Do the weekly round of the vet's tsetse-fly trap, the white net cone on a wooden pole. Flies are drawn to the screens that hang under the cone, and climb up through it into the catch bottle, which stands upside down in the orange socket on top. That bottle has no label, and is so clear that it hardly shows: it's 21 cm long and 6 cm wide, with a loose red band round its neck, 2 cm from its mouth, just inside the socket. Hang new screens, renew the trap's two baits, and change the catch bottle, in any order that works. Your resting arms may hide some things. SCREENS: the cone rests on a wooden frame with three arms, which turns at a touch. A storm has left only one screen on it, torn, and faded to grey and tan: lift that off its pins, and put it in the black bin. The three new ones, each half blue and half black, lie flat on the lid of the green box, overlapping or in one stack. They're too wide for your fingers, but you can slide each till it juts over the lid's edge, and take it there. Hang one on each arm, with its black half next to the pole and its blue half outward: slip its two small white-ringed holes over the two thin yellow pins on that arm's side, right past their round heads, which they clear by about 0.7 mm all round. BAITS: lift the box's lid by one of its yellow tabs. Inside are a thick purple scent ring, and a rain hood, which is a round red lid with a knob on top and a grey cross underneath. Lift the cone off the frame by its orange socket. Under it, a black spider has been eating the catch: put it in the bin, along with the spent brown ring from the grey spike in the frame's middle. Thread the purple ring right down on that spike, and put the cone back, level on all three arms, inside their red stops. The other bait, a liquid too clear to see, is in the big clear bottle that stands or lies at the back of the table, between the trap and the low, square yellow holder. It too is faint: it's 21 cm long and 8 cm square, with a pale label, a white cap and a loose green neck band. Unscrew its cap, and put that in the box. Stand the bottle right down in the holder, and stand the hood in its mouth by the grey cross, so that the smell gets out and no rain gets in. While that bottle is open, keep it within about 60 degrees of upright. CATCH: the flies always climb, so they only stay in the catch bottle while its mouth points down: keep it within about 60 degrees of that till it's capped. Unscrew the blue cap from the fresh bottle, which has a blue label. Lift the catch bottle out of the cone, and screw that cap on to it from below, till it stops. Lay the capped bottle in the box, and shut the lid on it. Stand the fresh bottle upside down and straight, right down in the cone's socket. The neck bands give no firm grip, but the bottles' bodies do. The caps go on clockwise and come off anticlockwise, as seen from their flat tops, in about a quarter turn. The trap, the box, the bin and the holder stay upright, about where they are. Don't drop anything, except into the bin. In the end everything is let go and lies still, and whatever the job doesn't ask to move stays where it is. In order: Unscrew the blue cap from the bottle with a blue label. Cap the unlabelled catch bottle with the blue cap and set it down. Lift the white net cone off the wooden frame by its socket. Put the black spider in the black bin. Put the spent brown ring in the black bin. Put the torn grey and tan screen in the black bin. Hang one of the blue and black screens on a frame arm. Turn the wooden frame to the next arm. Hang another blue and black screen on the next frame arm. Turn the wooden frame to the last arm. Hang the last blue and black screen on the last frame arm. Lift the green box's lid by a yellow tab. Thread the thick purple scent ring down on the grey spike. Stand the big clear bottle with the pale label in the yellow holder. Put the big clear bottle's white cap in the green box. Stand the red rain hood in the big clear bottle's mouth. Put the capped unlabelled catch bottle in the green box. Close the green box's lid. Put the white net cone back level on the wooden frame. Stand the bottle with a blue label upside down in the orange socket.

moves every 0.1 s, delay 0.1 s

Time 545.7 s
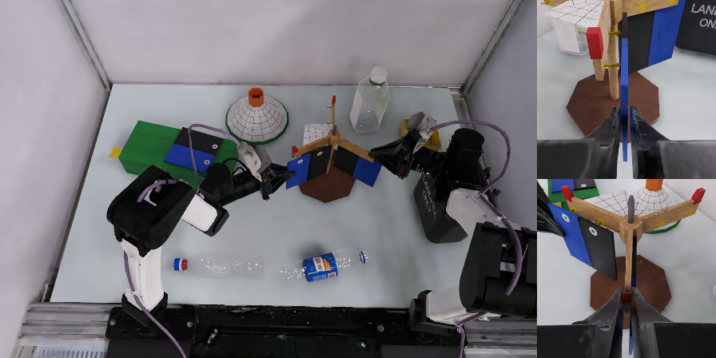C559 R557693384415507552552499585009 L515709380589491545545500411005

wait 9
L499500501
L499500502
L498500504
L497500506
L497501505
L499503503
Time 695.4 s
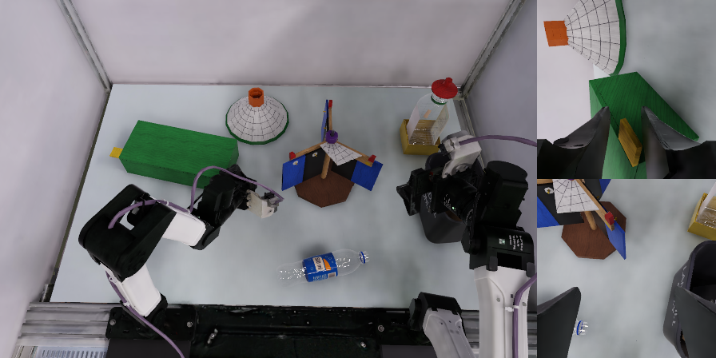C559 R573677357467538586593500536090 L479730390542537583498591459026

L489500504515488507500
L490499501511491505500
L490495500508493503500
L489495499504494502500
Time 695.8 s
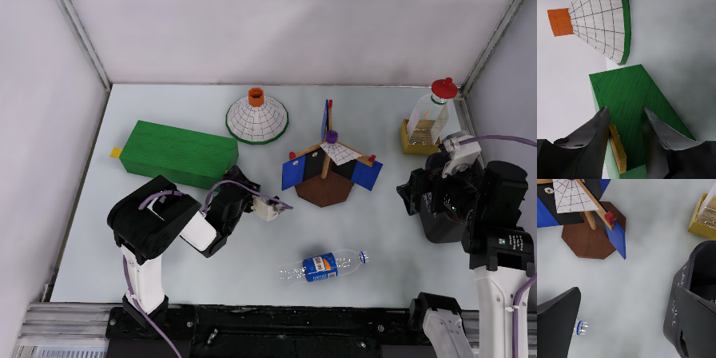C559 R573677357467538586593500536090 L478732392534530589494595470026

L490495498503495501500
L491495498503496501500
L492496498503496501500
L493496498503496500500
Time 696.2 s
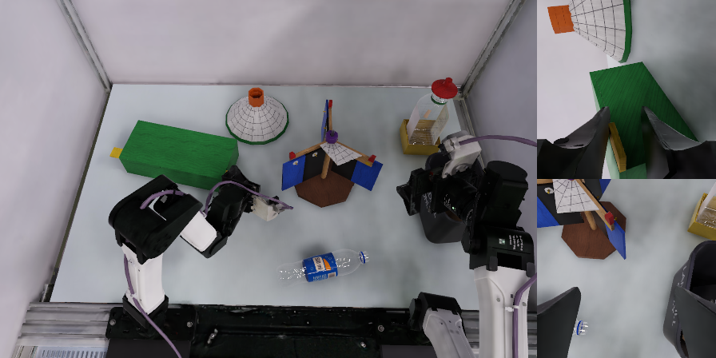C559 R573677357467538586593500536090 L478732392532530590494595470026

L494496499502497500500
L496497500
L499497500
L500497500
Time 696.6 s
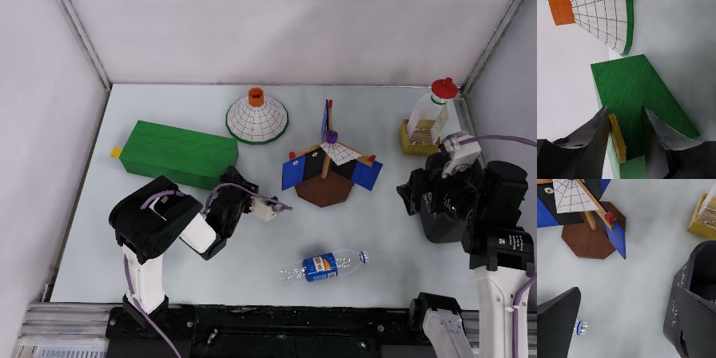C559 R573677357467538586593500536090 L476732392529529591494596472026

L500497501
L501498501
L501498501
L501498500
L501498500
L501498500
L501498500
L501498500
L495495485500499500500
L488493469499498501500
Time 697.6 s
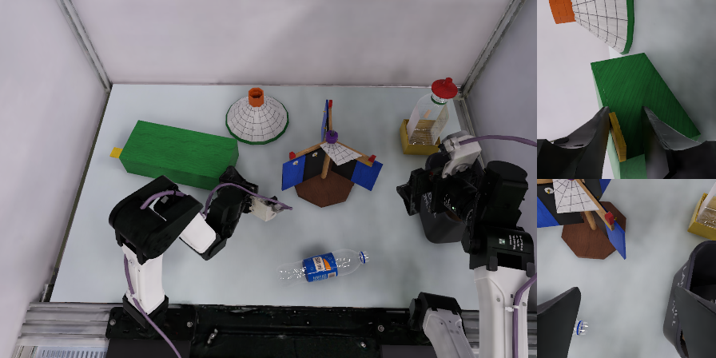C559 R573677357467538586593500536090 L476732392529529591494596472026

L487488460500499500500
L489486459500500499500
L492494475
L494503487497498501500
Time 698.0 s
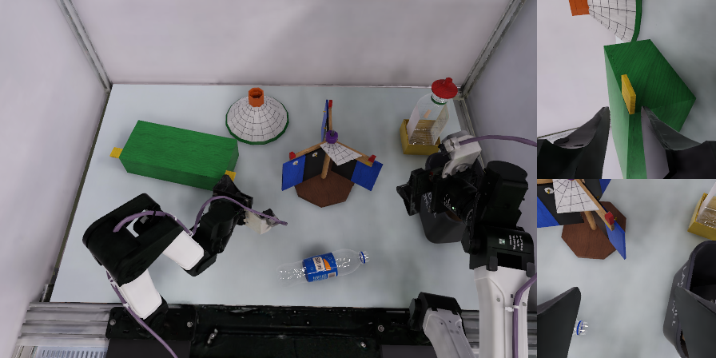C559 R573677357467538586593500536090 L473725380532525592496597475026

L490509491487493493509
L485511485477490485509
L489488490477489471515
L496470497480489462509
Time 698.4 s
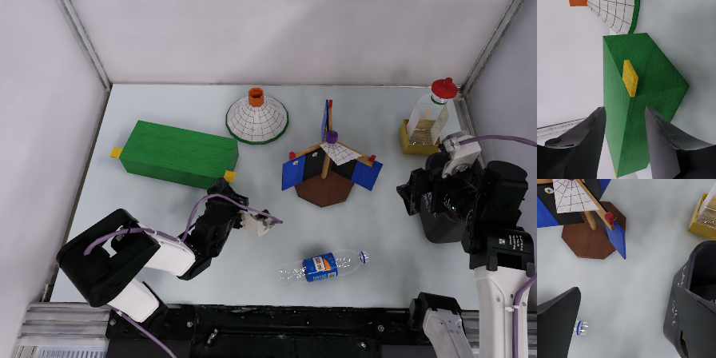C559 R573677357467538586593500536090 L471722376531528591507595469035

L508469515480489458515
L517476526478491457510
L525489544477492459515
L529496556477493459509
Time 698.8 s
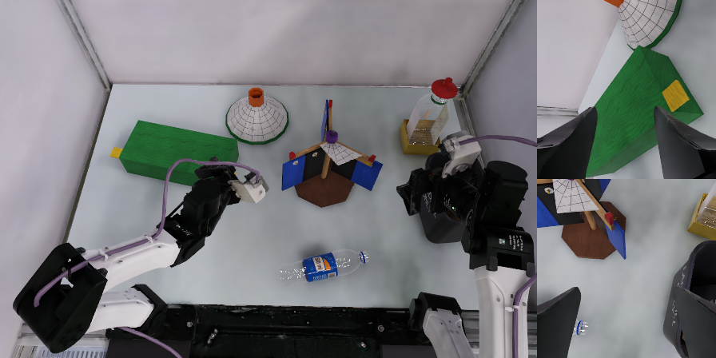C559 R573677357467538586593500536090 L474705382532523592549579464051

L531506567479493460512
L531510572481494461507
L527515574483493462511
L523516576485493463507
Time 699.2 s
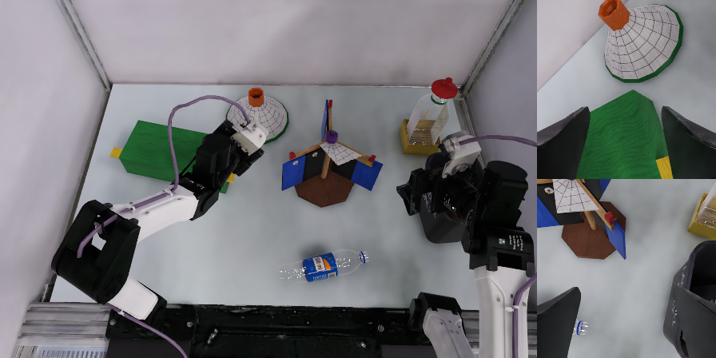C559 R573677357467538586593500536090 L482704403531528591577549459065

L517516576488492464505
L513514577491492466500
L508512565494493472500
L505509553496494478500
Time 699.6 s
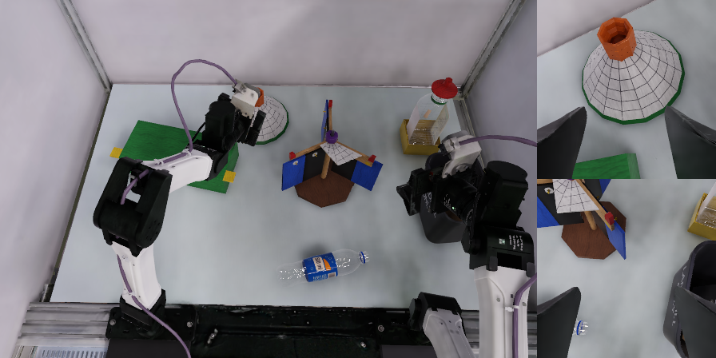C559 R573677357467538586593500536090 L485710427530529591592517464070

L504504531498497486500
L506499517500499491500
L505498509500501495500
L504498508500501496500
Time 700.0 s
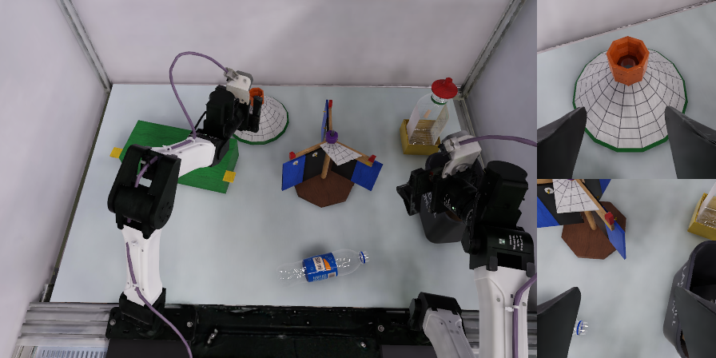C559 R573677357467538586593500536090 L486712436530528591595504468070

L504499507500501497500
L503499508
L502500506
L500503504
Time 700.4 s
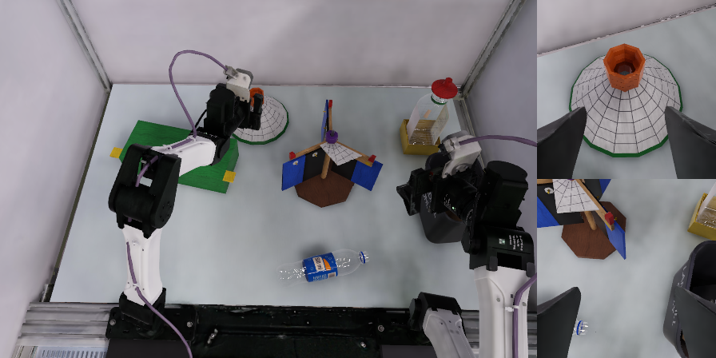C559 R573677357467538586593500536090 L487710437531526591595502467070

L499503501
hold
hold
hold
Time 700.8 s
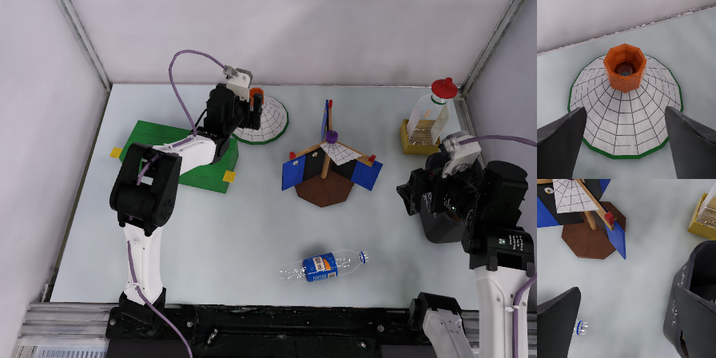C559 R573677357467538586593500536090 L487711437531527591594501467070

L505504513
L509509525499500501500
L511513532
L510520529497500502500
L508519524496500502500
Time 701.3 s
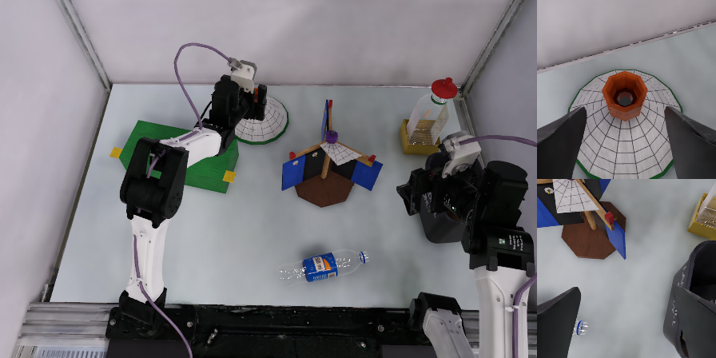C559 R573677357467538586593500536090 L490711446532524592594501467070

L508514524497500502500
L505509515
L501508505
L498509497497500502500
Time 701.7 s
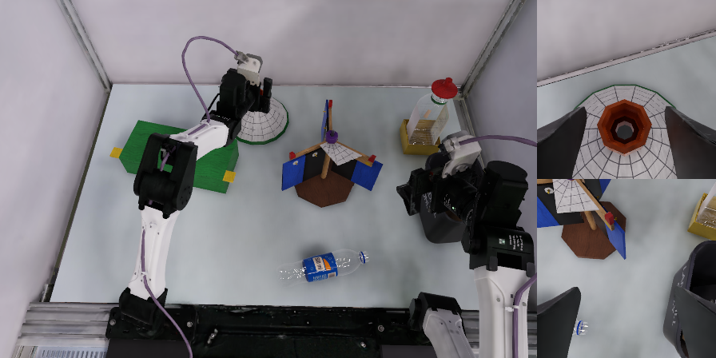C559 R573677357467538586593500536090 L493713454532523592594501467070

L498508496497500502500
L498508497497500502500
L498508497497500502500
L498507497
L498505497
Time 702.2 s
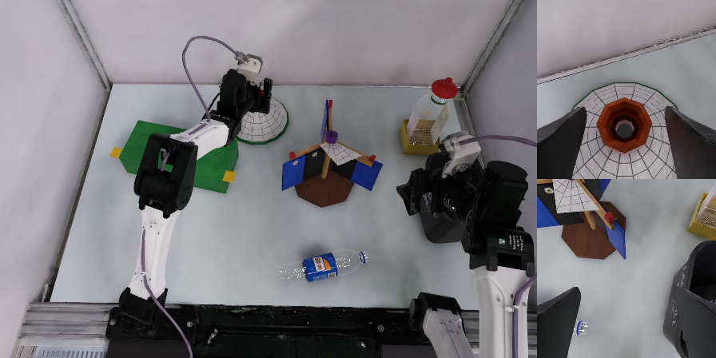C559 R573677357467538586593500536090 L493714454531525592594501467070

L499504498
L499502499
L499502499
hold
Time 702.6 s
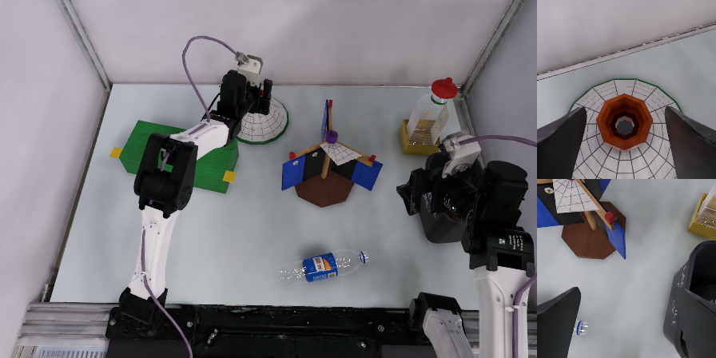C559 R573677357467538586593500536090 L493715453531526591594501467070

hold
L499501499500500500460
L500500499500500500460
L500501499500500500460
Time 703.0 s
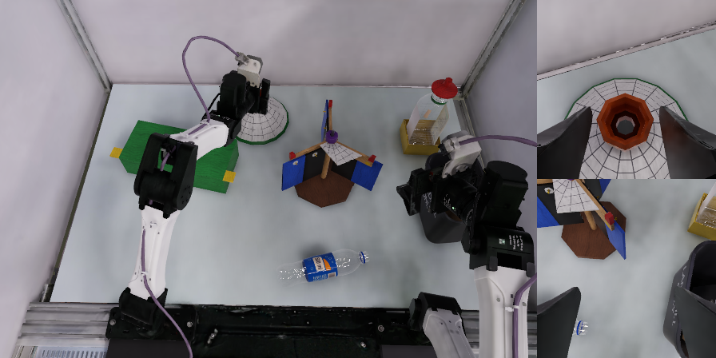C559 R573677357467538586593500536090 L493715453531527591594501467054

L500501499500500500460
L500501499500500500460
L500501499500500500460
hold
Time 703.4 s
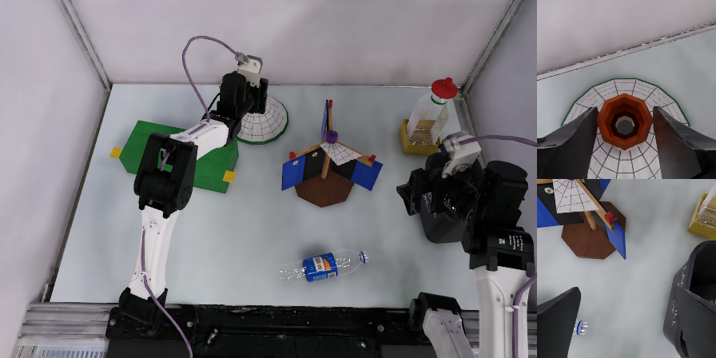C559 R573677357467538586593500536090 L493715453531526591594501467048

hold
hold
hold
L499490497498500501490
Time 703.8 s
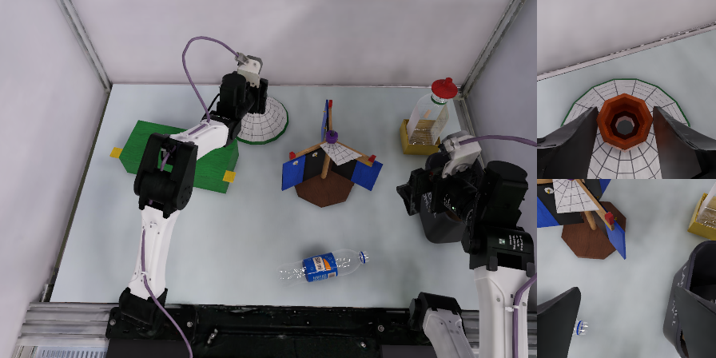C559 R573677357467538586593500536090 L493715453531526591594501467048

L499480496496500501490
L499466497498500501490
L500451499500500500490
L501453502
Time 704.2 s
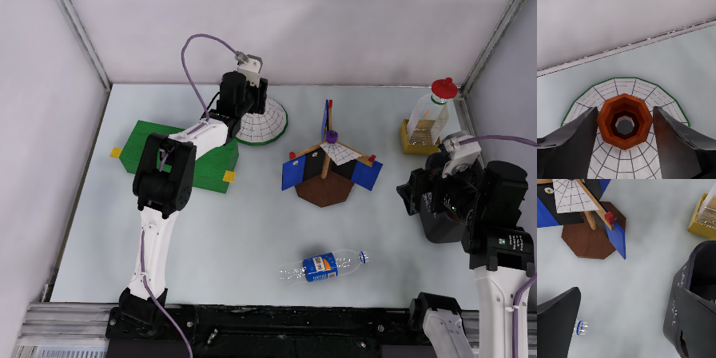C559 R573677357467538586593500536090 L492715452531530590594501467048

L502455504505500498490
L509449497504502499490
L516441491503505500490
L524419482503508499490
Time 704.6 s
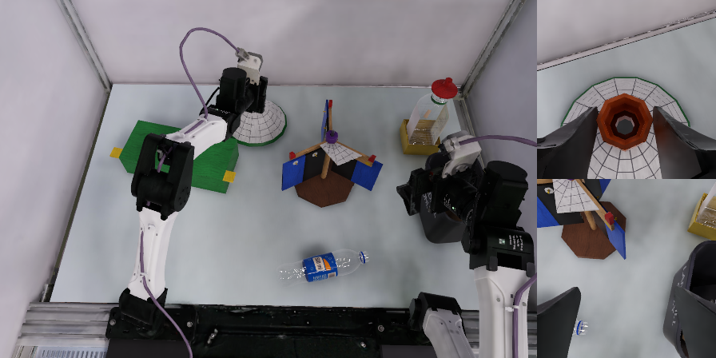C559 R573677357467538586593500536090 L492714451530535589594502467048

L531399477506510498490
L536384469509512497490
L536380463510513497490
L531388457509514497490
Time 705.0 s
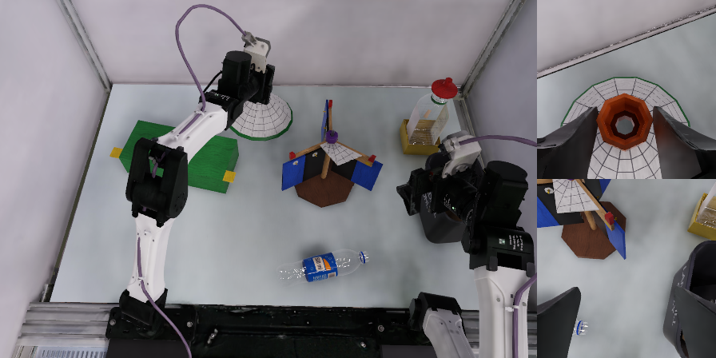C559 R573677357467538586593500536090 L498696444536536586592502460048

L526399455507514498490
L523408450506515499490
L523412445506516500490
L526413439507516499490
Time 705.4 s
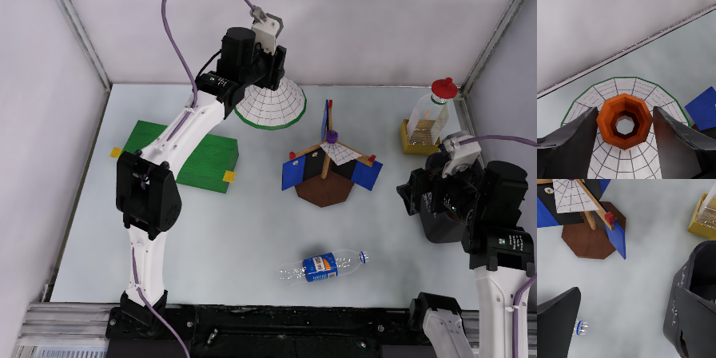C559 R573677357467538586593500536090 L505672433547533582586504449048

L529412436509516498490
L541424438508514496490
L551438441506513495490
L564455447504511493490
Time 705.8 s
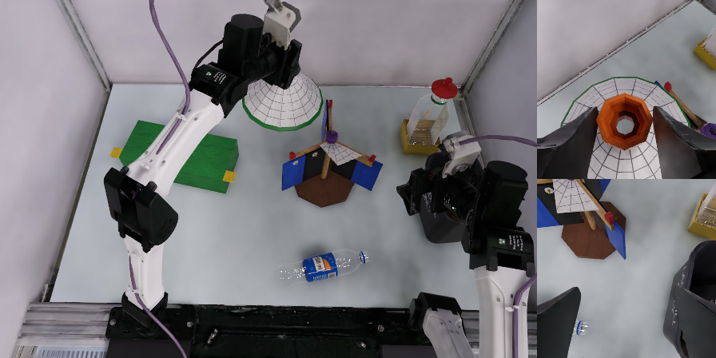C559 R573677357467538586593500536090 L515653416559529575578506437048

L571468454503508492490
L563484467502504492490
L552500479501501492490
L530516492500498494490
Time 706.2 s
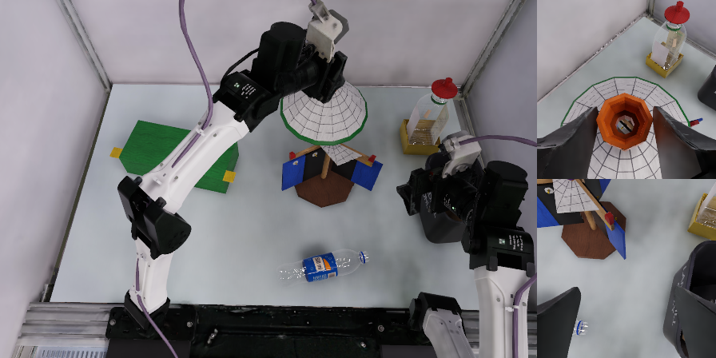C559 R573677357467538586593500536090 L536646398570525567568505427048

L515522500501496494490
L504522503501496495490
L499509500503496494490
L499478499507497490490
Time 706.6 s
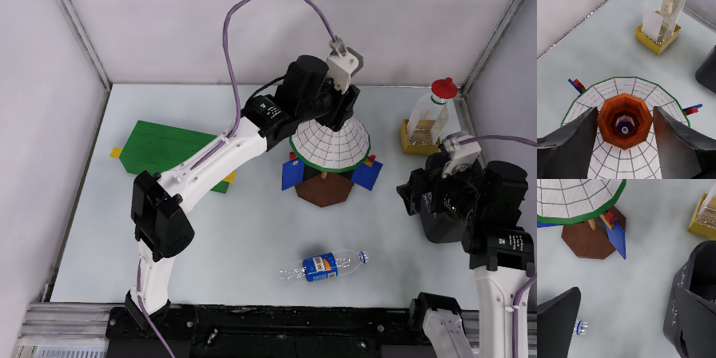C559 R573677357467538586593500536090 L542667396568535564568503427048

L499472499506498491490
L501473500505498493490
L501473500505498493490
L502473500505498493490
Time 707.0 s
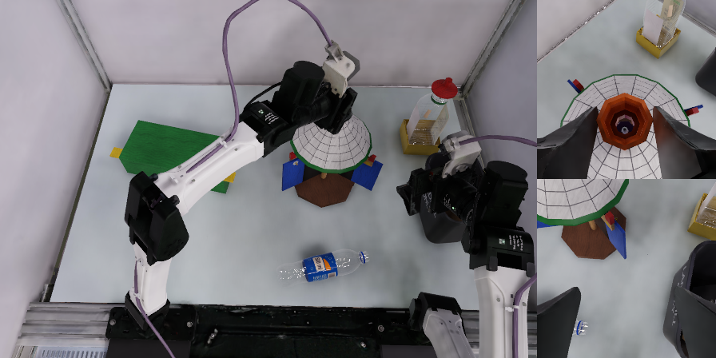C559 R573677357467538586593500536090 L541667396569533565568503427048

L501474500504498493490
L500474500504498494490
L500477500504498495490
L500480500503499496490
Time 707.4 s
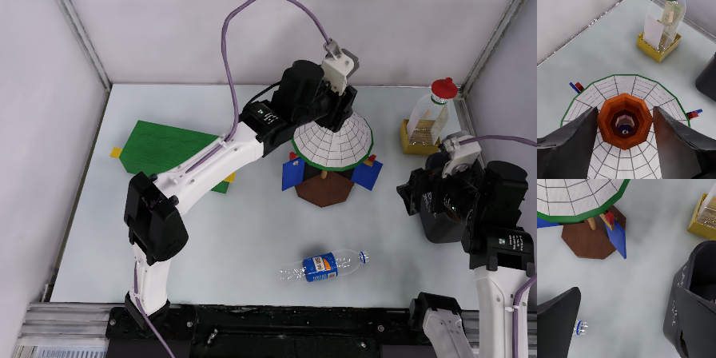C559 R573677357467538586593500536090 L541665397568530567570502428048

L501485500503500497490
L502490499
L502494499
L501497499
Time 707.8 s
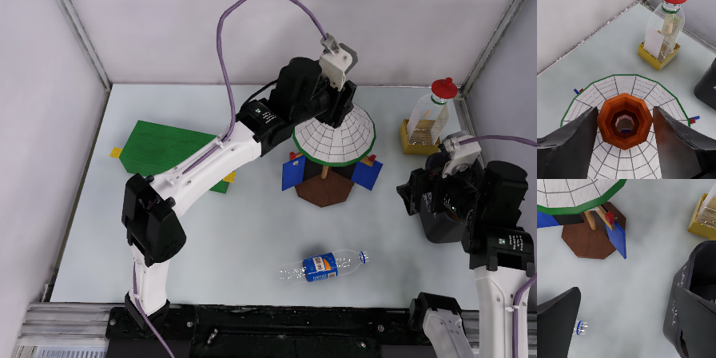C559 R573677357467538586593500536090 L541661397568527568570501429048

hold
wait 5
L501504500498500502490
L501506501497500503490
L501511501497500503490
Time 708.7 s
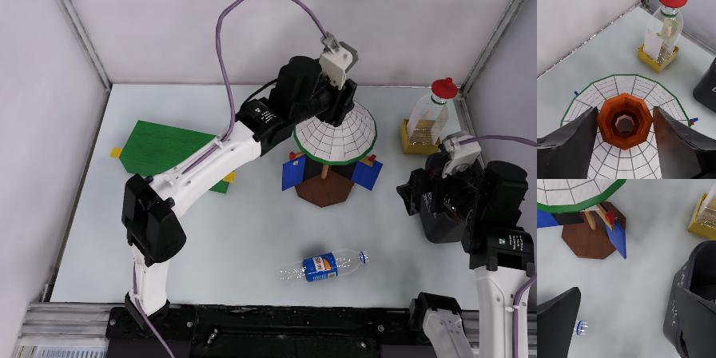C559 R573677357467538586593500536090 L541659397569525568570501429048

L501521501496500504490
L501533502495500505490
L502537502495500505490
L501541501495500505490
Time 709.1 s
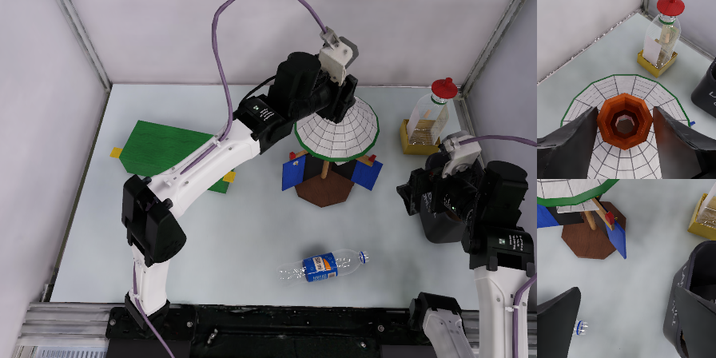C559 R573677357467538586593500536090 L541658397569524568570501429048

L500539501495500505490
L500530501496500504490
L500521500497500502490
L501516501
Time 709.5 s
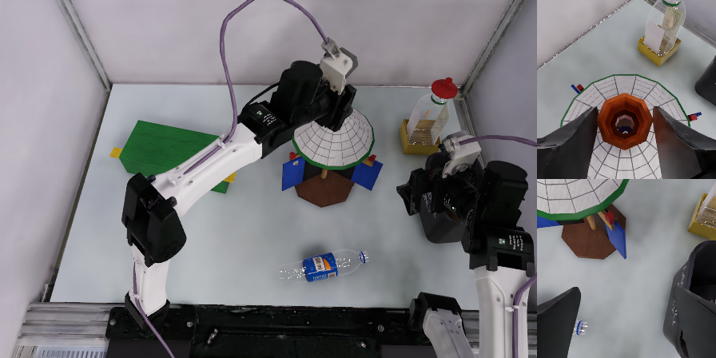C559 R573677357467538586593500536090 L541664397568528568570501429048

L500517501
L500516500498500502490
L500516500498500502490
L499515500498500502490
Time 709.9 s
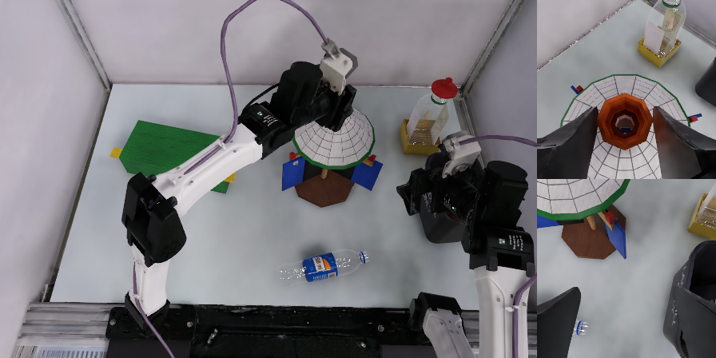C559 R573677357467538586593500536090 L541665397568528568570501429048

L500509500
L500504501
L500502501
L500503500
